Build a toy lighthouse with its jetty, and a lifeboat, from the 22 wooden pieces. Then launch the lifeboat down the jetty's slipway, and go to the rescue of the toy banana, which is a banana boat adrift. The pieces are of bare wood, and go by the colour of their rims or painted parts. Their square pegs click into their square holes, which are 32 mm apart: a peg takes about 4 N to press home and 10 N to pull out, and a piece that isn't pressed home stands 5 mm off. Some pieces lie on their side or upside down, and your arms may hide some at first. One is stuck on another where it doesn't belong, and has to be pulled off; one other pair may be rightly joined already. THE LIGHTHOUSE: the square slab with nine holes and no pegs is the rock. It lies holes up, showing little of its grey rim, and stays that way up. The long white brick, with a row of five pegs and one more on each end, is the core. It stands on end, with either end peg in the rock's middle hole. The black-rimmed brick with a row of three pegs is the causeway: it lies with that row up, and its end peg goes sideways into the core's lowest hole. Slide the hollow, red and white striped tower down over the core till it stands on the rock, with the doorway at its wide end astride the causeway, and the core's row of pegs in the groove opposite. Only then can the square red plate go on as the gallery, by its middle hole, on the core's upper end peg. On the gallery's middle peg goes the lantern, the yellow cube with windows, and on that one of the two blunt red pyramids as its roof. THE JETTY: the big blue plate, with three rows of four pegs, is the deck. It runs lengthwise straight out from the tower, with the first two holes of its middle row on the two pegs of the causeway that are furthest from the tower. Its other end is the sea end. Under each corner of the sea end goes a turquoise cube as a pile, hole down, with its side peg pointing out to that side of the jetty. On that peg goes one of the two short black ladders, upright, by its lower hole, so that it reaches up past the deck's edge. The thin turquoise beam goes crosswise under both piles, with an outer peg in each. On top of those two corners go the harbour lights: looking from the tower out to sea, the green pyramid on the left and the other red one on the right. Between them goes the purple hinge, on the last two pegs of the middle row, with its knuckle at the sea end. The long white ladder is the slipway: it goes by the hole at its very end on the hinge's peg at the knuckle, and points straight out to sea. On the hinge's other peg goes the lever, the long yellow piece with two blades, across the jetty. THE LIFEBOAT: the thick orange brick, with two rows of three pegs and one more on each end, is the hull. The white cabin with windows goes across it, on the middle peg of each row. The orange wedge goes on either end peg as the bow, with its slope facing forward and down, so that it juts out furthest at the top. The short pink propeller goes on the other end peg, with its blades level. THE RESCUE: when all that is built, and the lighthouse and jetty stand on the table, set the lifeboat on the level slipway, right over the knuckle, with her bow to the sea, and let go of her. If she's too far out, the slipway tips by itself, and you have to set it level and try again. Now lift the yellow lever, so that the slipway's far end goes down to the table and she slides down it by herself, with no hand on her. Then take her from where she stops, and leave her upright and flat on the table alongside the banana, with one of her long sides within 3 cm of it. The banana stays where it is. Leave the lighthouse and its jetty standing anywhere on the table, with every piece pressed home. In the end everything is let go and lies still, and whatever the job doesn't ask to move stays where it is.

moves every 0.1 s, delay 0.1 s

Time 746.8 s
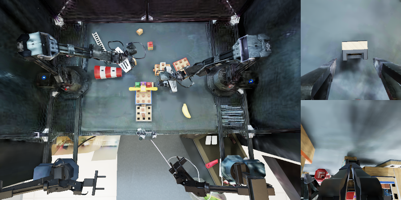C579 R509752329431571485522501402002 L472758359538590521550499413054

L509506505
L510504505
L509505504
L509506505
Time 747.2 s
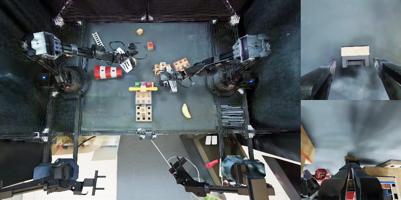C579 R509752329431571485522501402002 L473760360538590521550499413054

L508505505
L507502504
L507499503
L506498503500500498466
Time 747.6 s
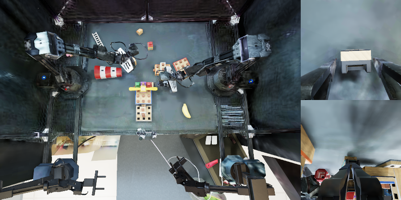C579 R509752329431571485522501402002 L474762361538590521550499413054

L505499503500500499466
L505499503500500499479
L504500503500499499490
L505499502500500499490
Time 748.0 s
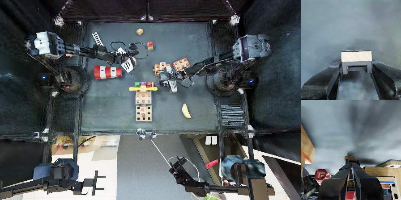C579 R509752329431571485522501402002 L474762361538590521550499413031

L505499503500500499490
L504500503
L505499503
L504499503
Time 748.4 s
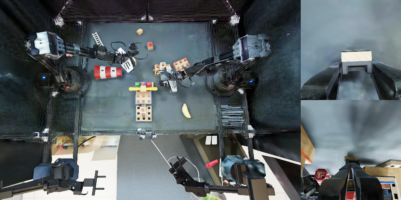C579 R509752329431571485522501402002 L474762361538590521550499414031

L504499502
L504500502
L505499503
L504499503
L504499503
L504499503
L504499503
L504499503
L503500503
L505499502
L505499503
L504499503
L505499503
L504499503
L504500503
L504499503
L503500503
L505499502
L505499503
L504500502
L504499503
L504499502
L504500502
L505499502
L504499502
L504499503
L503500503
L504499503
L504499503
L505499502
L506486502
L505474502501500498490
L503472488501504497490
L503476473500509497490
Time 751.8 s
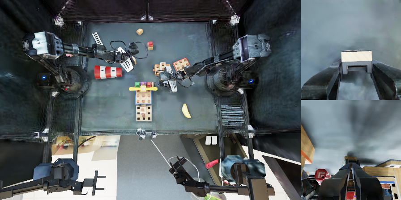C579 R509752329431571485522501402002 L474757361538590521550499413030

L501486469500511499490
L497495463500512500490
L494499462500513499490
L494501463500513499490
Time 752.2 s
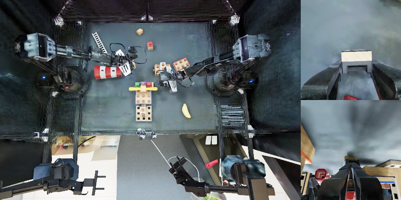C579 R509752329431571485522501402002 L472754349540590516538499407030

L493502461500514499490
L491503460500514499490
L491502462500514499490
L489502461500515499490
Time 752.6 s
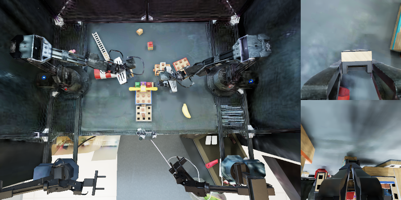C579 R509752329431571485522501402002 L468755336542590509523499403030

L488504464500514499490
L488504467500513499490
L492502477500509499490
L499502481500508499490
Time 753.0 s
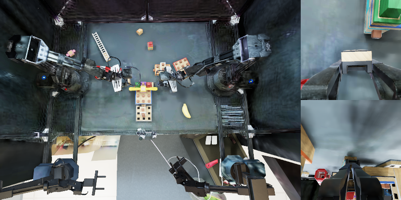C579 R509752329431571485522501402002 L463757325543590503509499400030

L503502483500507500490
L504503483500507500490
L505503484499506500490
L508502489499504500490
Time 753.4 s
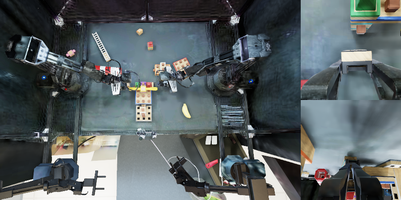C579 R509752329431571485522501402002 L463758321543590500502499400030

L511501496
L513500498
L513500499
L514499501
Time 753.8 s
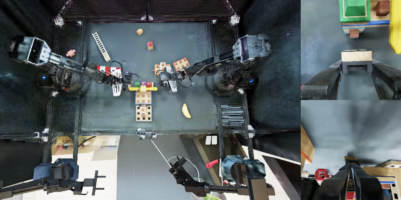C579 R509752329431571485522501402002 L465758320542591499500499400030

L512499502
L508500501
L506500501
L506499500
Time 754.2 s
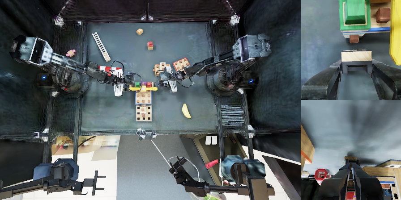C579 R509752329431571485522501402002 L466758320542591499500498400030

L506499500
L506499501
L506500500
L505500501
L506499501
L505499500
L505499500
L506499500
L506499500
L506499500
L506499500
R497499498 L507499501501499499490
R497500496 L508498502
R495500496 L507498501
R493499496 L508498499
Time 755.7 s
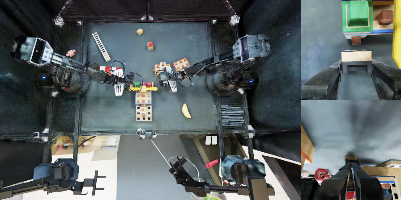C579 R508752328431570485522501402002 L467758321542591500501500400030

R493499496 L508499499
R494500496 L508499499
R494500497 L508500499
R496501497 L507500499
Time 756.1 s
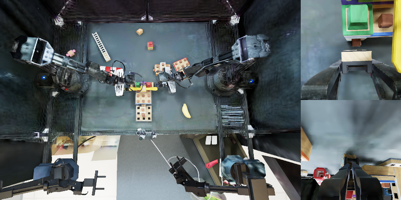C579 R506751328431570485522501402002 L468758321542591500501500400030

R497501498 L507499499
R498501498 L506499499
R498501498 L505499499
R498500498 L504500500
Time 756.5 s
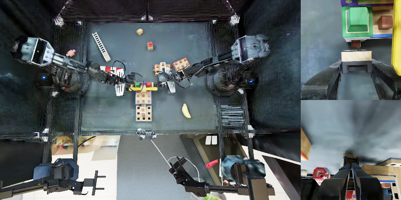C579 R506751328431571485522501402002 L468758321542591500501499400030

R499501499 L505499500
R498500498 L505500500
R498501498 L506499499
R498500499 L505499500
R498499498 L505499500
R498500498 L505500499
R499500497 L505500500
R499501498 L505500500
R498501499 L505499500
R498500499 L505500499
R499501498 L505500499
L505499499
R498501499 L505499500
R498501499 L505500500
R498501499 L506498499
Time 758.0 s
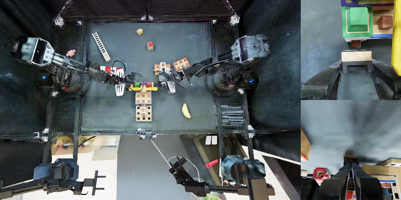C579 R506751328431571485522501402002 L468758321542591500501500400030

L505499499
R498500498 L505499500
R498500499 L505499499500501499490
L506499497500502498490
R498500498 L507499497
L506500497500501499490
R498500498 L507499498
R497499499 L507500498
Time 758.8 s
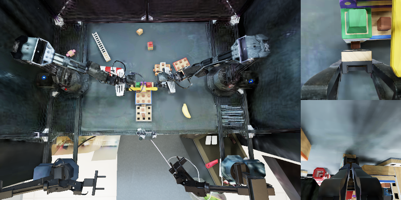C579 R506751328431571485522501402002 L469758321543590500500500400030

R498500498 L508499497
R498500499 L507500498
R498500498 L507500498
R498500499 L507499498
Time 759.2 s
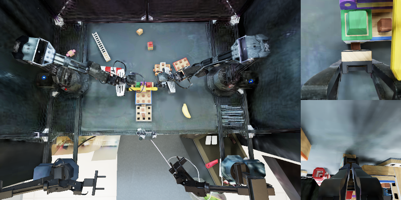C579 R506751327431571485522501402002 L469758321542591500501500400030

R498500499 L509498498
R498500499 L509498498
R498500499 L509498498
R499501499 L509498498
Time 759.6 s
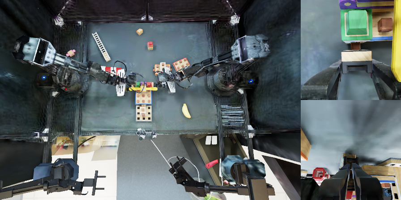C579 R506751327431571485522501402002 L469758320542591500501500400030

R498501499 L509498498
R497499499 L510497498
R498500500 L510496498
L509496498
L509496498
R498499500 L510495498
R498500499 L510495498
L510495498
L510495498
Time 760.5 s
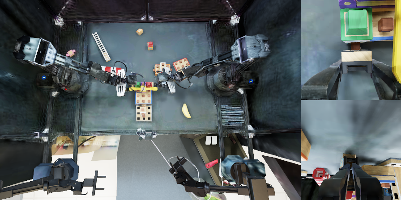C579 R506751327431571485522501402002 L469759320541591500501500400030

R498499499 L510496498
L510495498
L510496498
R498499498 L510496498
L510495498499500497490
L509496498
L510496499
R498500499 L510495499500500497490
L510495498500500497490
R498500499 L510495499
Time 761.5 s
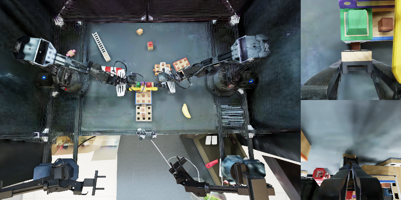C579 R506751327431571485522501402002 L469759320541591501501500400030

L509496498
L509496498
L510496498
R498500499 L509495497499500497490
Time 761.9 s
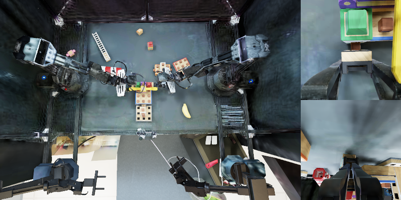C579 R506751327431571485522501402002 L469759321541591501501501400030

L507493497499500497490
L508492497498500497490
L508492496499501497490
L508491497499501496490
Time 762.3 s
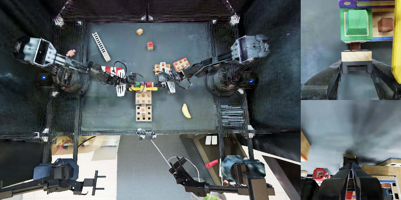C579 R506751327431571485522501402002 L469759320541591500501500400030

L509489498499501496490
L510489498499501496490
L510489499499501496490
L510490499500501496490
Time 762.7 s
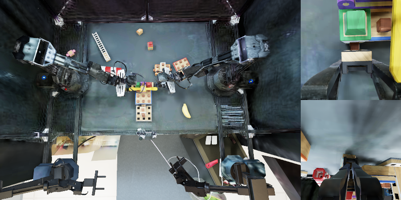C579 R506751327431571485522501402002 L469758320541591500501499400030

R498498499 L511489498500500495490
L511488498499500495490
L511488498499501496490
L512489499499500496490
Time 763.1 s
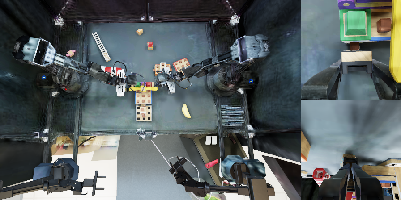C579 R506751327431571485522501402002 L469757320542591500501500400030

L512493500499499497490
L511494501499498497490
L511495501499498497490
R502501500 L512495500500499497490
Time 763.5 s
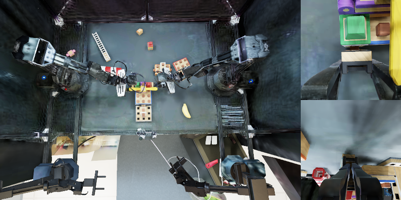C579 R506751327431571485522501402002 L470757320542591500501499400030

L512496500
R502501500 L511495499
L510496500
L510496500
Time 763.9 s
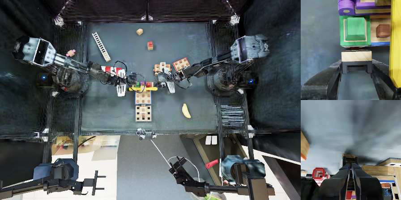C579 R506751327431571485522501402002 L470757320542591501502500400030

L510496501
L509496499
L510495500499500497490
L509496500
L510495499
L510495500499500497490
L510495500
